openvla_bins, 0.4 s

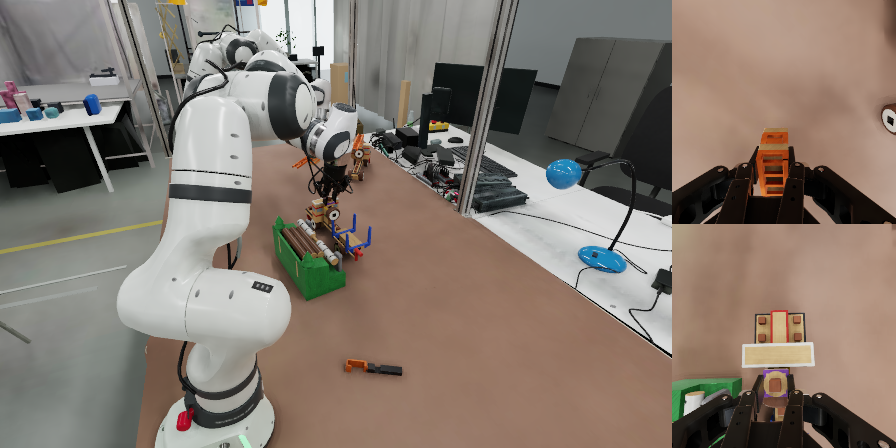R -23 -87 1189, -14 69 71, 88 -25 41, 30. L -103 -353 1710, -11 94 31, 90 23 -37, 32. Camera 716, 0 -85 -53

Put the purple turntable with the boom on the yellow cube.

128 129 130 128 128 128 0 128 128 128 128 128 128 0
